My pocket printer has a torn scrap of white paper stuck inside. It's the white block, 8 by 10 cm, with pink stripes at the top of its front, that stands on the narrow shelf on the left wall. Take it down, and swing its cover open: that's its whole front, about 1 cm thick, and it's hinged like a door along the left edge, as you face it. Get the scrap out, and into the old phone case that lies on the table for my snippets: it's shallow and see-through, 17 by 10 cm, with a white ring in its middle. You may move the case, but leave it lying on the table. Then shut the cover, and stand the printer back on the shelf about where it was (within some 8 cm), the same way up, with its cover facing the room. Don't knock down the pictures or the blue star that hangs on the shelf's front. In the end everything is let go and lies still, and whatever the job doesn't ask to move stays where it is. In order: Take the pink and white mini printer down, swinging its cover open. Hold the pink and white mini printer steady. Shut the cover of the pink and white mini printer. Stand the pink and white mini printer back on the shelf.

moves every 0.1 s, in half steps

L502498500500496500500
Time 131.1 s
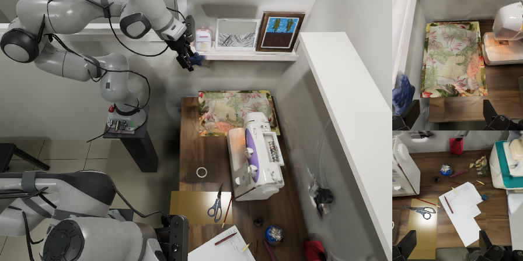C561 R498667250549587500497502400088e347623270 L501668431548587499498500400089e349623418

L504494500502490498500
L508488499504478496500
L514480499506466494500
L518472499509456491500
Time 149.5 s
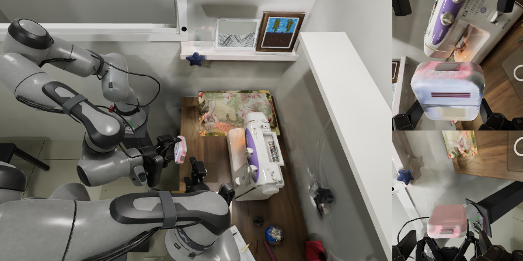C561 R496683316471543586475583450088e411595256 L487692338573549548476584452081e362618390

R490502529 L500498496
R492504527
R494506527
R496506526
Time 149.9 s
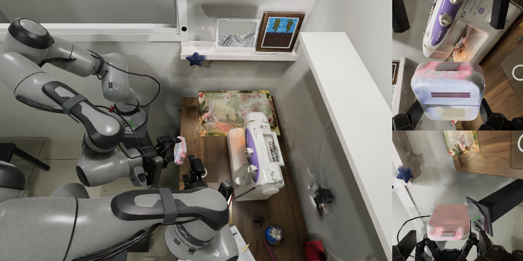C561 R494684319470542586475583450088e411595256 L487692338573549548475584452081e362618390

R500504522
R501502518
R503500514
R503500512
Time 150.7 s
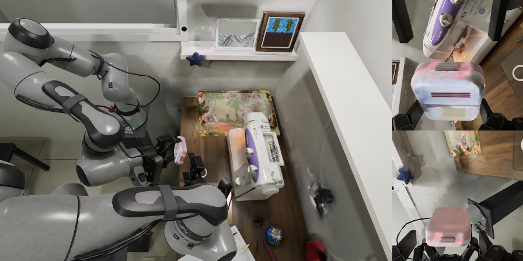C561 R495684321471542586476584451088e411595256 L487691338573549548475584452081e362618390

R498496500
R498496500
R498496500
hold
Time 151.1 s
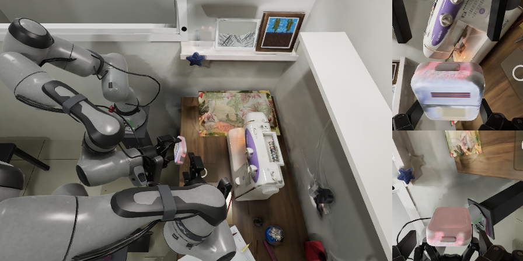C561 R494684321472542586476584451088e411595256 L487691338573549548475584452081e362618390

hold
hold
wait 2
R498504502
R496506506
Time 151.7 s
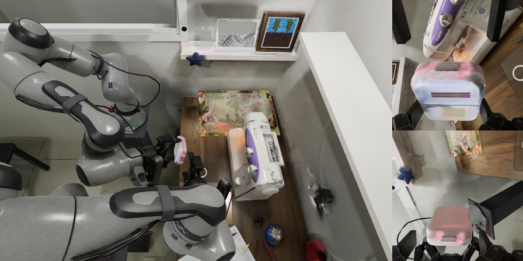C561 R494684321472542586476584452088e410595256 L487691338573549548475584452081e362618390

R495508510
R493508515500500502500
R493508517
R493506517
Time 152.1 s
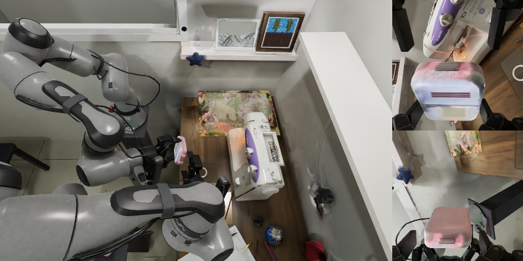C561 R493685323472542586475584452088e410595256 L487691338573549548475584452081e362618390

R495506516
R495506516
R495506516
R495506516
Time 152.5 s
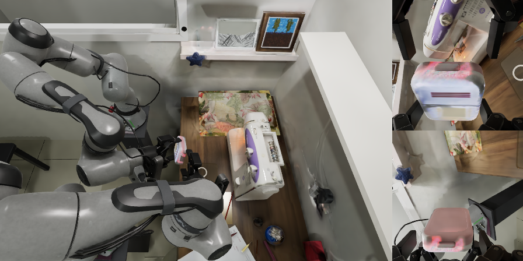C561 R492686325472542586475584451088e410595256 L487691338573549548475584452081e362618390

R495506516
R495506516
R497504510
R498502506
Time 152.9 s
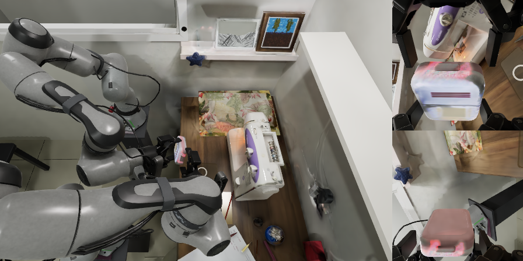C561 R492687327471542586475584451088e410595257 L487691338573549548475584452081e362618390

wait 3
R498502506
R495506512
R493510519
R491510521
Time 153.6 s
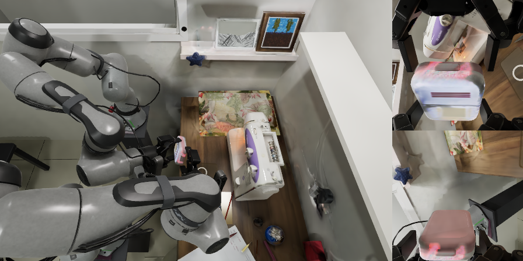C561 R491688329472541586475584452088e410595257 L487691338573549548475584452081e362618390

R491510519
R493510517
R495508516
R495508516
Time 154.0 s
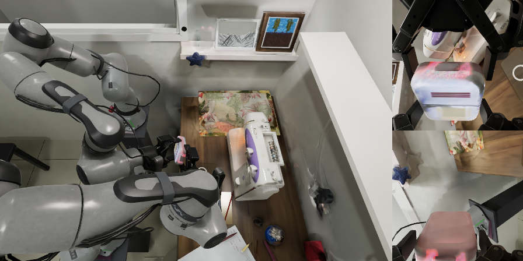C561 R490689332472542586475584452088e411595257 L487691338573549548475584452081e362618390

R495508514
R497506510
R498504504
hold
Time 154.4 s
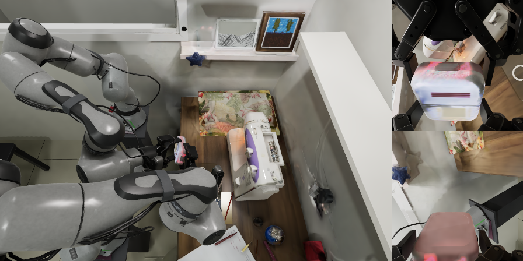C561 R490690334472542586475584451088e411595257 L487691338573549548475584452081e362618390

hold
hold
R502502500500500500460
R502502500500500500460
R500502500500500500460
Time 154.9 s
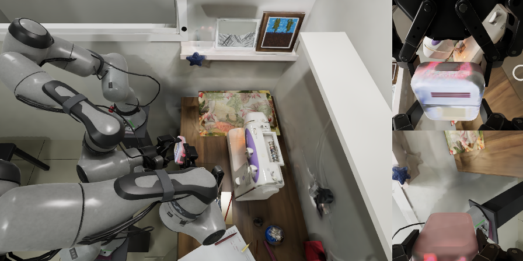C561 R490690333472542586475584451081e411595257 L487691338573549548475584452081e362618390

R500502500500500500460
R500502500500500500460
R500502500500500500460
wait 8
L494498500497508514490
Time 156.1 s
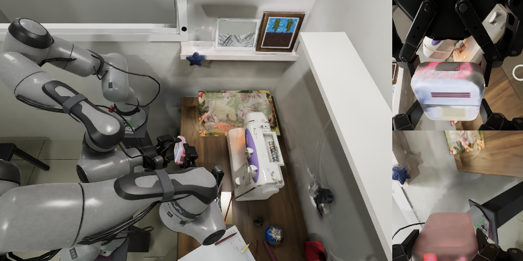C561 R490690334472542587475584452081e411595257 L487691338573549547474584452081e362617391

L488496499496514528490
L482494499493522543490
R498504498 L478494500492524551490
R498504498 L478494500492526553490
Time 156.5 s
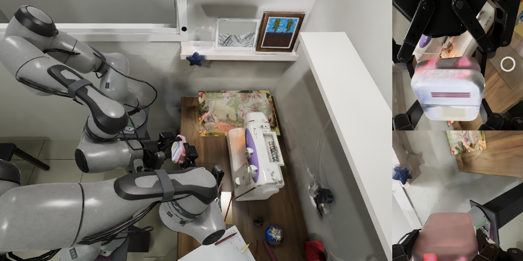C561 R490689334472541587475584452081e411595257 L485690339567563539455576454081e366611399

R498504496 L480494499492526553490
R500504496 L482492499492526553490
R500504496 L482492499492526553490
R500504496 L484490501492526553490
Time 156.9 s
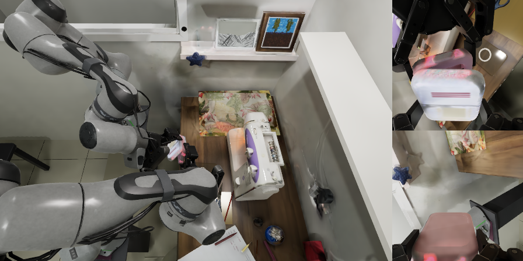C561 R490690334472541587475584452081e411595257 L483689339553580528431560459081e373605410

R498504496 L484488501494526553490
R496502498 L484486503494526553490
R496500498 L484482503496526552490
R496498498 L484480505496526554490
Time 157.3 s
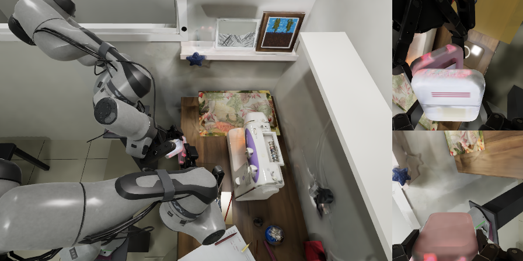C561 R490690334473542587475584452081e411595258 L481687340535592517414539467081e379601416

R496498498 L486478505498526556490
R496498498 L486478505498526556490
R496498498 L488478505498526556490
R496498498 L490478507498528556490
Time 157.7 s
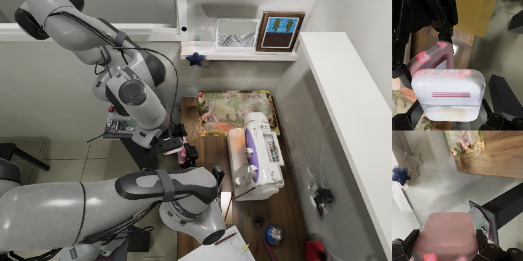C561 R490690334473542587475584452081e411595258 L480685341513598511404516479081e387598417

R496498498 L492478507498528558490
R496498498 L494478506498530558490
R496498498 L496478506498530558490
R496496498 L496482504499522544490
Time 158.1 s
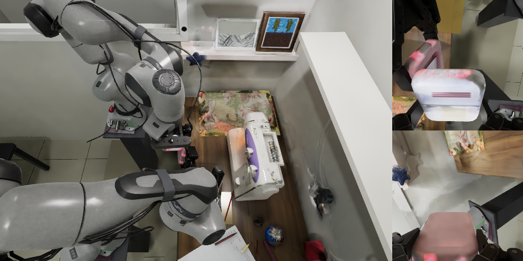C561 R490690334472542586475584451081e411595258 L480683342490599507401491492081e397596416

R498496498 L498486502502514528490
R498496500 L498490500503508516490
R498494500 L498492500503504510490
R498494502 L498492500503504508490
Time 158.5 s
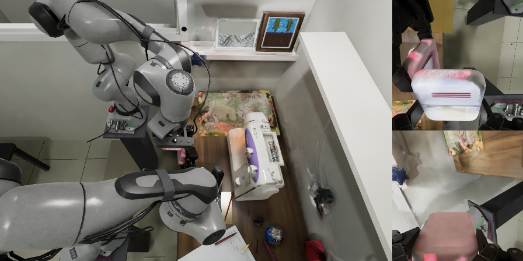C561 R490691333472542586475584451081e411595258 L479682342484598508401484495081e401595415

R498494502 L500492500503504508490
R500494502 L500492500502502506490
R502496500 L502494498
R502496500 L502496498
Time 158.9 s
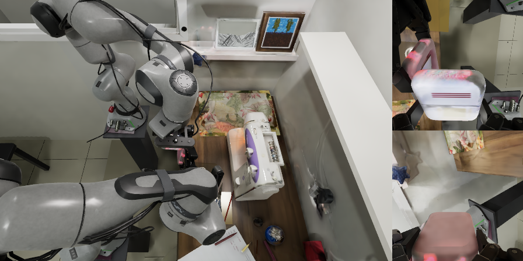C561 R489690333471542586475584451081e411595258 L479681342481598509402481496081e403595414

hold
hold
hold
hold
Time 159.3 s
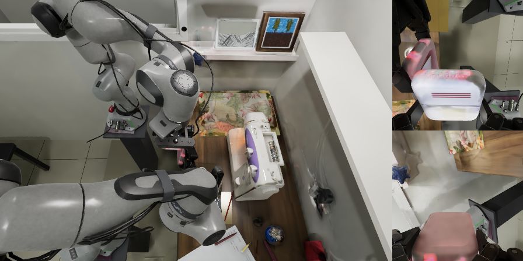C561 R489690333471542586475584451081e411595257 L479681342480598509402480496081e403595414

L502500500500500498514
L502500500500500498508
L502500500500500498508
R502498504
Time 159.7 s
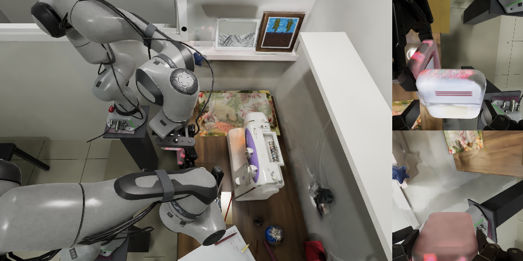C561 R489690333471542586475584451081e411595257 L480680342481598508402482497089e403595414

R504498504 L496510504
R504498504 L494512506
R504498504 L494512506
R504498504 L494512506
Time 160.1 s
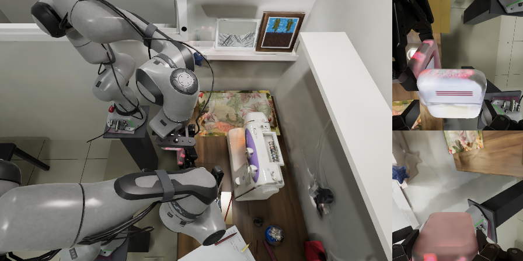C561 R489690333471542586475584451081e411595257 L480680342481598509402481497089e403595414

R504498504 L494510504
R504498504 L496508502
R504498504
R504498504 L502492498
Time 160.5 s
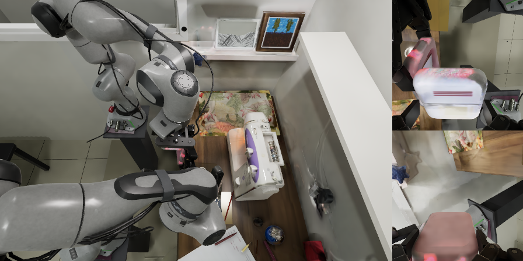C561 R489690333471542586475584451081e411595257 L479681343480598509402481496089e403595414

R504498504 L504480496
R504498504 L510458493
R504500502 L513436491
R502512500 L515422517500494500500
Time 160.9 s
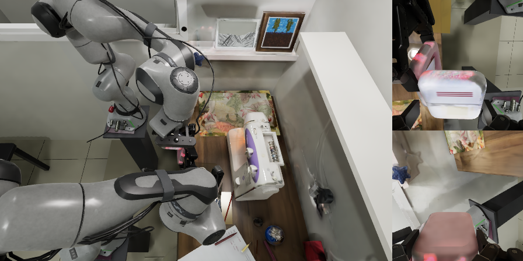C561 R489690334471541586475584452081e411595258 L481678342482598508402482497089e403595414

R502526500 L513416543502488502500
R506548500500502500490 L509424572502482504500
R508570499500504500490 L506434588502478504500
R510580497500506498490 L500444588502478502500
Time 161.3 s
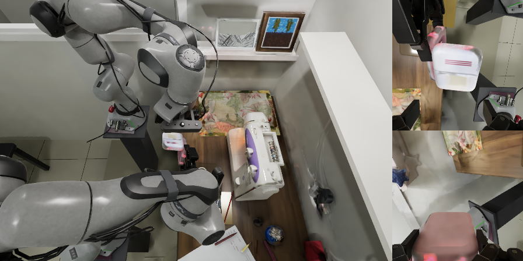C561 R490694334473541587473584452081e414595259 L484669351481598507402482489089e400595416

R518582497502512496490 L498450590502478502500
R528578494502520496490 L495454593500478502500
R532568494502522494490 L492458589500480502500
R539570491502530494490 L489472565500486502500
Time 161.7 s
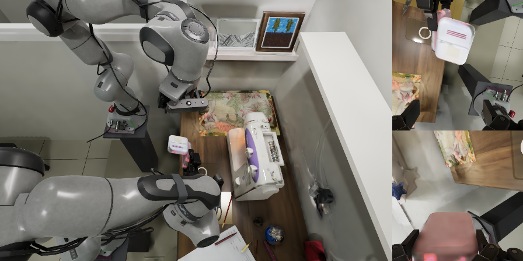C561 R495704334482541590468584456081e420595263 L486663363481598505404482478089e396596418

R547572491503538492490 L485482539502492502500
R553578488503542492490 L483492517
R553582486501544492490 L485496509
R553584486500544494490 L486496507
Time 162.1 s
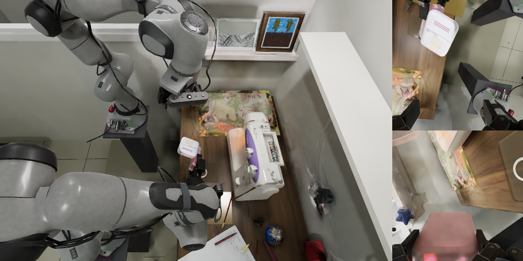C561 R504714334504538592461586466081e425596266 L485662366481598504405482476089e394596419

R555586488500544494490 L486496507
R535564491498530494490 L488496505
R531562492498526494490 L492496503
R531556492497524492490 L494496500
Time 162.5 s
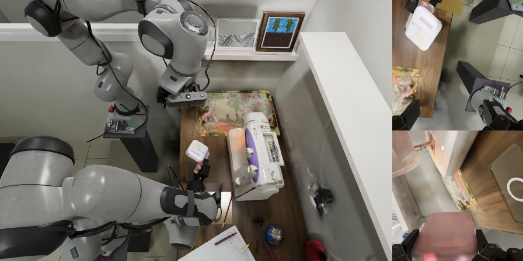C561 R511722333522537590455586476081e431597270 L484661366479598505405481476089e393596419

R533552492497526492490
R521544490496518494490
R515540491496514494490
R513534491496512494490
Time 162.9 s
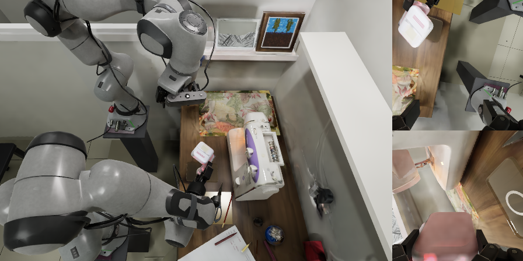C561 R515727332532536588454587482081e436599274 L484661366480598505405482476089e393596419

R516532493496512494490
R512530495496510494490
R510528495496508494490
R510526495496508494490
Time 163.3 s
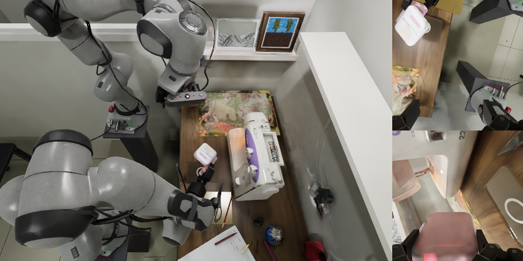C561 R517730332538536585453587485081e438600276 L483661366480598505405482476089e393596419

R512524495496508494490
R512522495496508494490
R508518497496504494490
R504514498496500494490
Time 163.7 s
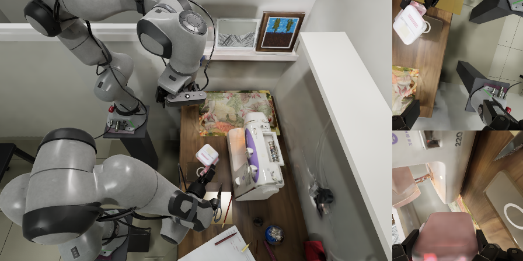C561 R519732332542536583452587487081e440601277 L483661366480598505405481476089e393596420

R502510498496498494490
R502508498496498494490
R502508498496498494490
R502508498496498494490
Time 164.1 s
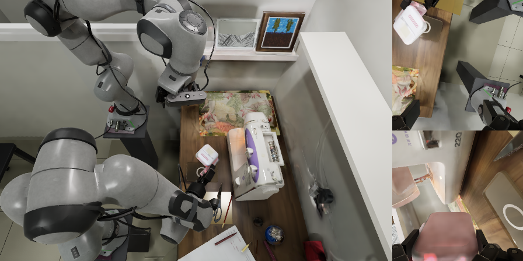C561 R519733332542536583453587486081e440601277 L483661366480598505405481476089e393596420

R502506498
R502506498
R502504500
hold
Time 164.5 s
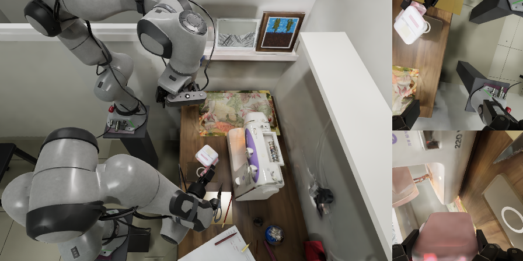C561 R519734331542537583454588485081e441601278 L483661366480598505405481476089e393596420

hold
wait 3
R504506494
R505516488500500498490
R505540490498498494490
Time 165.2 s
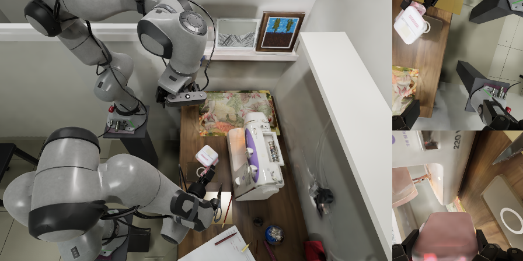C561 R519735331542537583455588484081e442602279 L483661366479598505405481476089e393596420

R505560490495496492490
R506568494493494486490
R504572496491490483490
R504558500486488477490
